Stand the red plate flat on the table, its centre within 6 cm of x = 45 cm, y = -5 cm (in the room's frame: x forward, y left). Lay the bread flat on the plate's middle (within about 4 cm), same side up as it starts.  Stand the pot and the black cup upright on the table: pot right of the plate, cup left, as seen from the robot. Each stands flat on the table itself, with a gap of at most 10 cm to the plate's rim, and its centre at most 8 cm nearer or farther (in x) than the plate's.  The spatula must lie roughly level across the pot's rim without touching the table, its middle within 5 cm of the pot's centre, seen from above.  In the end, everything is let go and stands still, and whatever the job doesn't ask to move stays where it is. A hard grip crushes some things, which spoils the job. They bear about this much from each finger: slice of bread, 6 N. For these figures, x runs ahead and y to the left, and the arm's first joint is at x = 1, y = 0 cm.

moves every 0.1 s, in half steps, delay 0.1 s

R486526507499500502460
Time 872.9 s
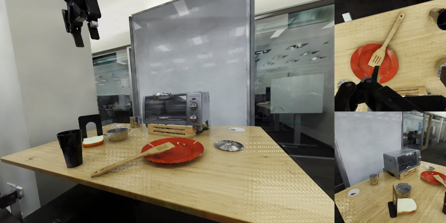C508 R445466353507599512419498559088e363405253

R471552512499500504460
R460574521498502506460
R452584528500502506460
R448586533502504507467
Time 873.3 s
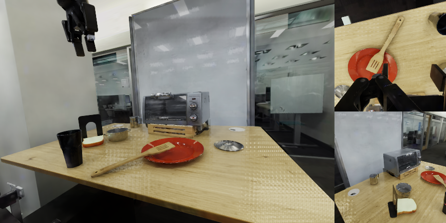C508 R442474354504599510419498559055e363405253

R448586533502504507477
R446584533502504507486
R446584533502504507500
R446584533502504507500
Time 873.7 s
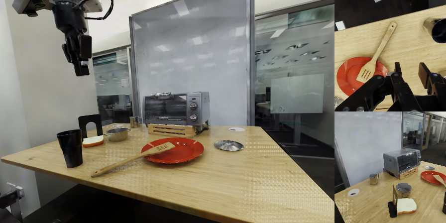C508 R434489358501600508419496559032e364404255

R447584531502504507500
R447584531502504507500
R449584531502504507500
R449584531502506507500
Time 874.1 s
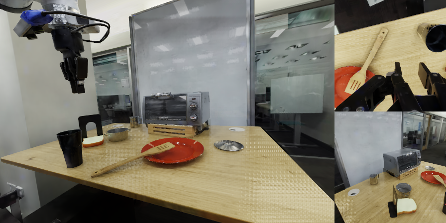C508 R428500361498600507419494559032e367402257

R448586533502506507500
R449584531502506507500
R460560525500504504500
R465552523500504504500
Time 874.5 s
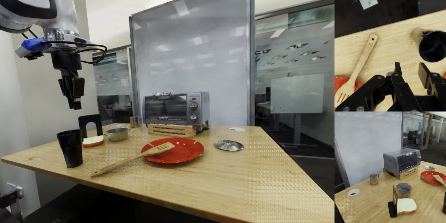C508 R421512364496600507420493560032e370400262

R470546522500504504500
R470544522502504505500
R470540521502504505500
R473536519502504505500
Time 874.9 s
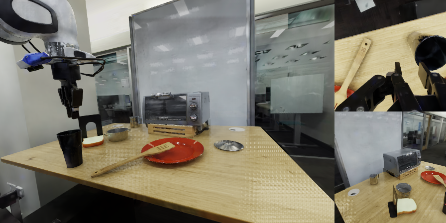C508 R418519366494600506420492560032e373398267

R476528516501504503500
R479522515
R481518514
R481518514503504503500
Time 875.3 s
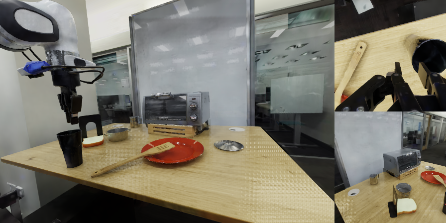C508 R416523367493600505420491560032e375397271

R481518514503506503500
R482518512503504503500
R485512511
R487508510
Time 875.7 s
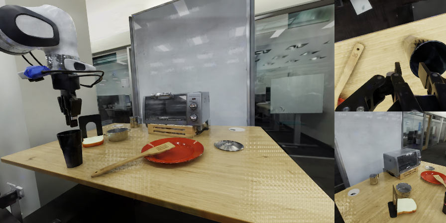C508 R415525367492600505421491560032e376397272

R488502508
R490500509
R490500509
R490500509
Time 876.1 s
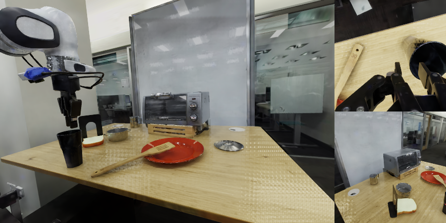C508 R414525368492600506421490560032e376397273

R491500507
R494500504
hold
hold
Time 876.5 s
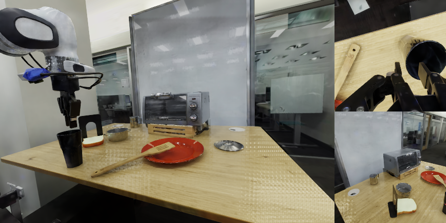C508 R413525369492599506422489561032e377397273

hold
hold
R500520500
R497540501
R495556502
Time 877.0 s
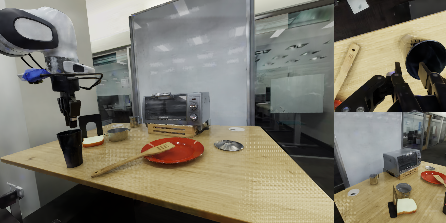C508 R413527369492599507422489562032e377396274

R494566504
R496566505
R498562506
R500544504
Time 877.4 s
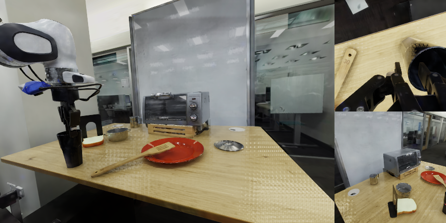C508 R412536369492599507423489563032e380396281

R500526504
R503512503
R502502505
R504498506500496500468
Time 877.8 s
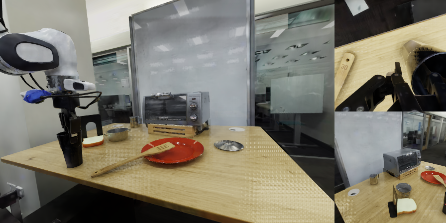C508 R412539369492599506423490563032e382395285

R502498505500496500468
R502498505500496500472
R502498505500498500482
R502498505499498502491
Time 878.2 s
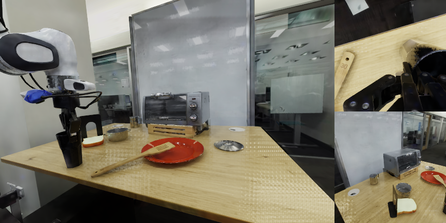C508 R412539369492599507422490562006e382395285

R501500503499500502494
R502500501499500502494
R502500501499500502494
hold
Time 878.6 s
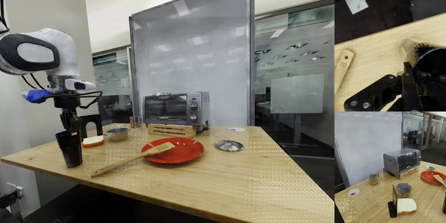C508 R412539370492599507422489562006e382395286

hold
hold
R501500496
R500470496
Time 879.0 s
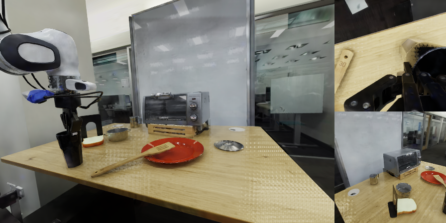C508 R412539370492599507422489562006e382395285

R499440497
R499430497
R502430494
R506450490
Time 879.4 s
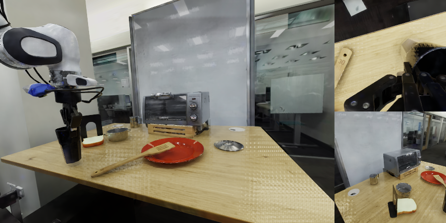C508 R411532371489599507422487561006e381395282

R506470485
R508486484498502495494
R508494484498502495494
R508496484496502494494
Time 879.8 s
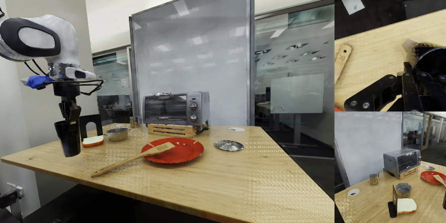C508 R411529371489599508422487561006e379396278

R508496484496502494494
R508496486498502495494
R504496491
R498498493
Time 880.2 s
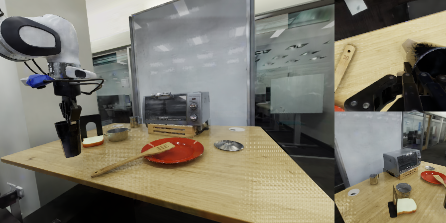C508 R413529370491599506422489561006e379396277

R496500494
R497502497
hold
hold
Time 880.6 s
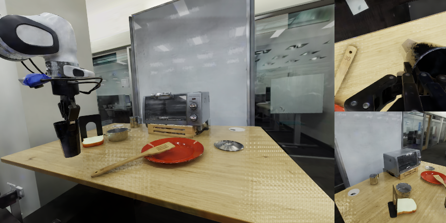C508 R412529369491599506422489561006e378396276

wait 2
R514504529
R527508556
R539510582
R548516603
R553524611
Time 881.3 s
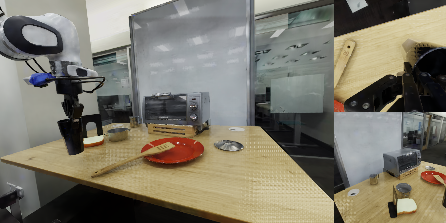C508 R415527375492599507422489562006e380396281

R556530615
R558532615
R555532612
R552530602
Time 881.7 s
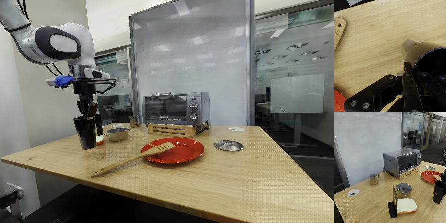C508 R421529390492599507422489562006e387396296

R545528589
R539534571
R533536558
R528536548
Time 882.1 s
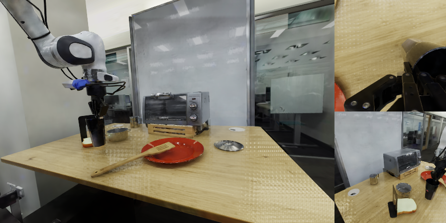C508 R425531398491599507422489562006e390398305

R524534542
R521532539
R520526531
R518528526
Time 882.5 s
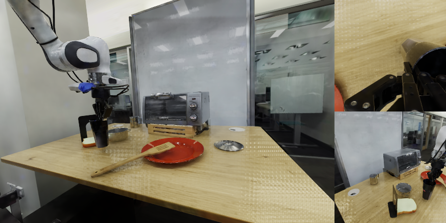C508 R427534401491599506423489562006e393399310

R515530521
R514534519
R512534518
R512528518
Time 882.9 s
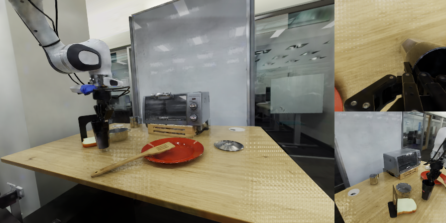C508 R427536402491599506423490563006e393400311

R510524517
R510518517
R510516517
R510516517
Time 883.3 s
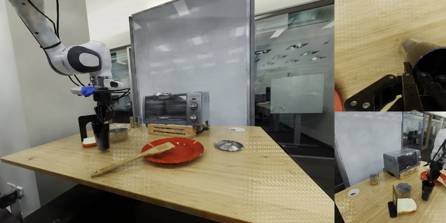C508 R427536402491599506423490563006e394400313

R510516517
R509514514503498499524
R506512511500498500524
R503508508500500500522
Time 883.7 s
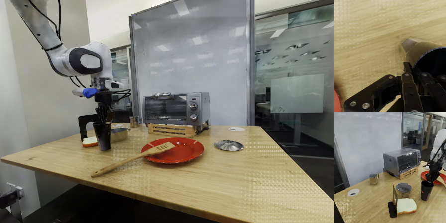C508 R428538403492599506422490562017e394401314

R500502504500500500513
hold
R494498498
R494498498
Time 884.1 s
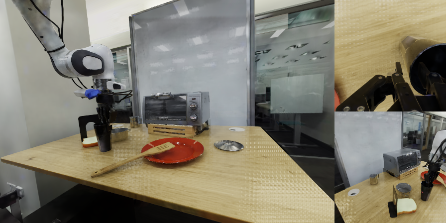C508 R429539404492599506422490562030e395401315

R494498498
R497498497
R497498497
R500498496
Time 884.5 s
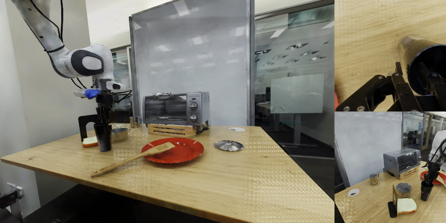C508 R429539404492599506422490561030e395401315

R497498497
R497498497
R497498497
R497498497
R497498497
R497498497
R497498497
R497498497
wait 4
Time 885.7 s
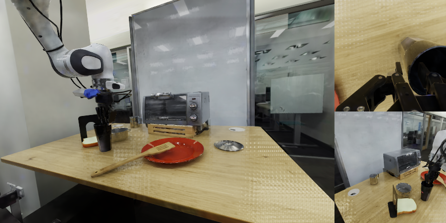C508 R428538403492599506422490562030e394401314

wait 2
R505456498
R509412495
R512388503
R515378510
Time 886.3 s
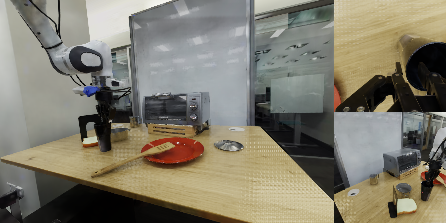C508 R429531404492599508422489562030e393400311

R518424535
R523476556494498500500
R527522573492498499500
R526554586489498500500
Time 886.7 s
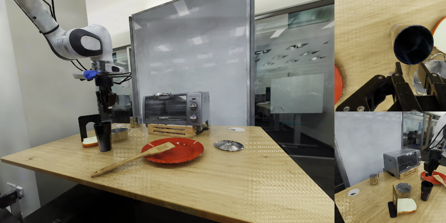C508 R430521411492599511423487562030e393399310

R527568595489496500500
R529572600491496501500
R530576598492498499500
R529576591494498498500
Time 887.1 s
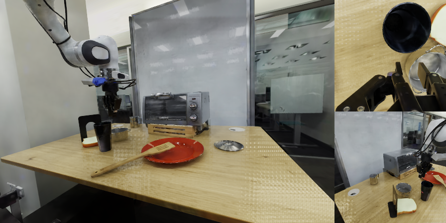C508 R431528421491599509423487562030e396403320

R528572582494498498500
R526564570
R524548553
R523542546
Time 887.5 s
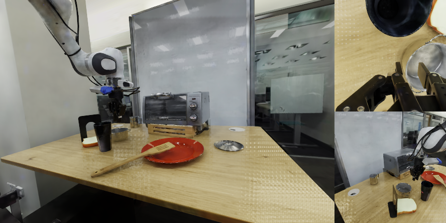C508 R433537430490599508423487562030e400410330

R521536539
R518534535
R517534533
R516534530
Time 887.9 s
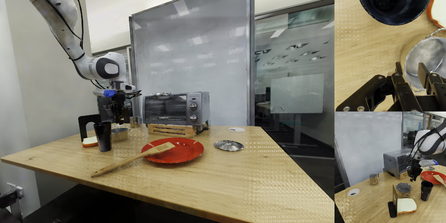C508 R433539433490599508423487562030e401412333

R517534528
R518532526
R519532527
R519528523
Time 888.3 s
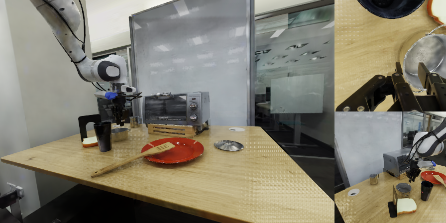C508 R433541435490599508423487562030e402414335

R518524520
R516520515
R514518514
R515516512
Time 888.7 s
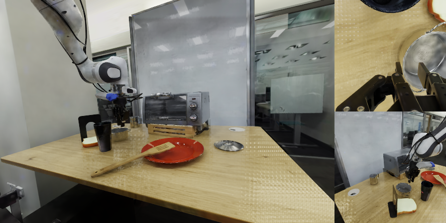C508 R434542436490599508423487562030e402415337

R515516512
R513516510
R510512506
R507508503
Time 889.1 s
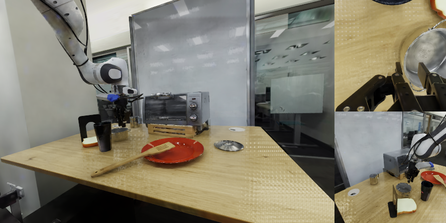C508 R435544437492599507422489562030e403416338

hold
R501496496
R500494496
R498494493
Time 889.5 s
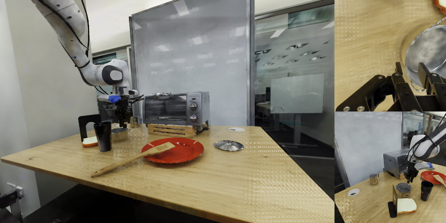C508 R436545438492599507422489562030e403418339

R497496492
R497496492
R497496492
R496496494
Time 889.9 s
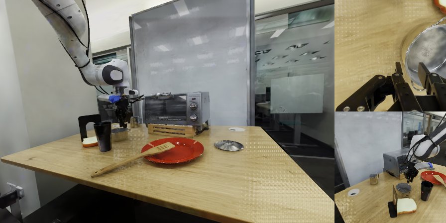C508 R436545438492599507422489562030e403418339

R498496495
R498494495
R500494496
R500496496
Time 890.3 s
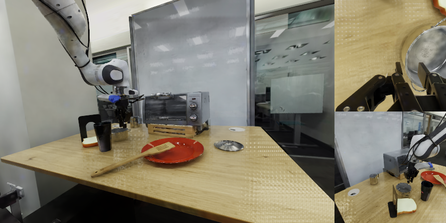C508 R436544438491599506422489562030e403417339

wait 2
R499502497
R499502497
R498522499
R499540504
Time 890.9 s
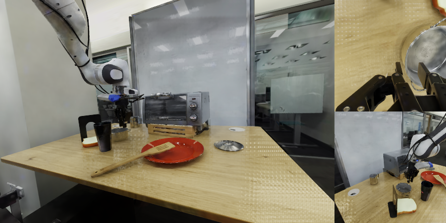C508 R435545437491599506422489562030e403417339

R497558507
R499570514
R499576519
R502576522
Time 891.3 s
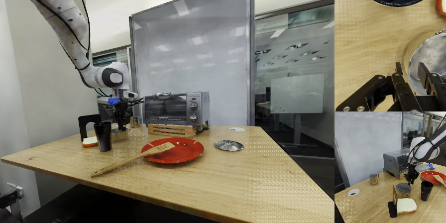C508 R434551436491599504422490562030e404419341

R504556523505500498500
R506536524505500498500
R507520526505500498500
R507510526507500498500
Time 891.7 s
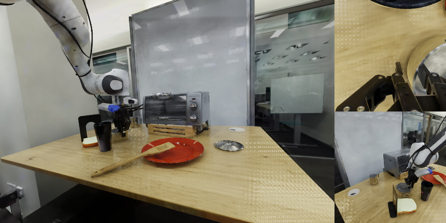C508 R434557435491599504422490562030e405422343

R509510527507500498470
R507510526507500498470
R506510522505500498474
R504512517503500499484
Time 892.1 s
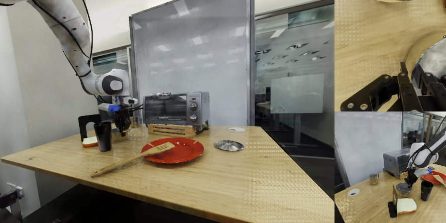C508 R434557437492599506422490562007e405422343

R503510510500500500493
R500510506500500500494
R499510502500500500494
R497510501500500500494
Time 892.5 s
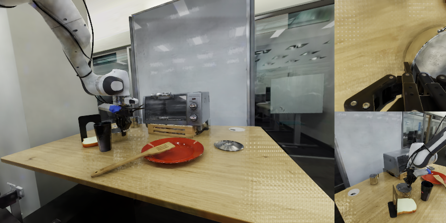C508 R435557439492599507422489562006e405423344

R498510499
R498510499
R498508499
R498508499
R498480499
R498450499
R498440499
R497432497
R495438490
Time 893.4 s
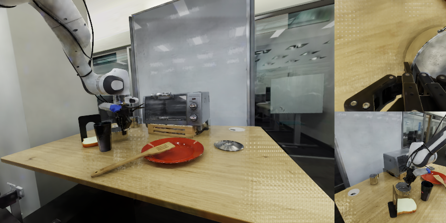C508 R435554441492599508422489562006e405423344

R493448484
R492458482
R492466482
R493468480
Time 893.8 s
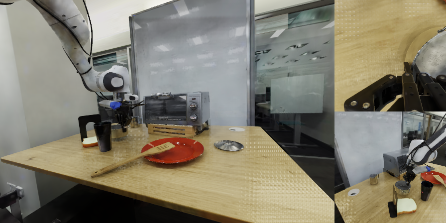C508 R435552441492599508422489561006e405421343

R494470483
R497476486
R496488488
R497498490
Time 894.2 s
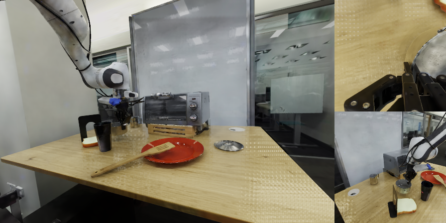C508 R435547440492599507422489561006e404420341

R497506492
R499508497
R502506501
R502502505
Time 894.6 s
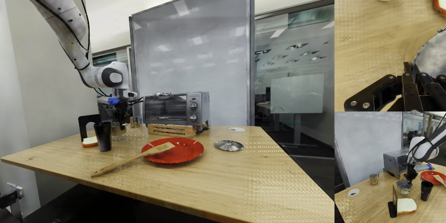C508 R434548438491599506422490562006e403419340

R504500506
R503500508
R503500508
R503500508
R502500507
R502500505
R500502504
hold
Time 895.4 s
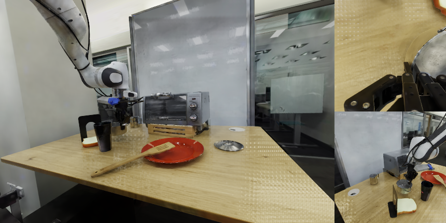C508 R434548438492599507422490562006e403418340

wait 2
R503458499
R506414496
R512372485
R515346472
R532354442
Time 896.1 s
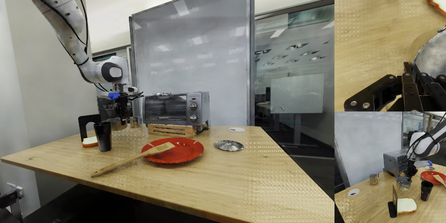C508 R436532439493599509422489562006e402413334

R548372416
R559418399495498502494
R563458389493496502494
R557484389495494502494
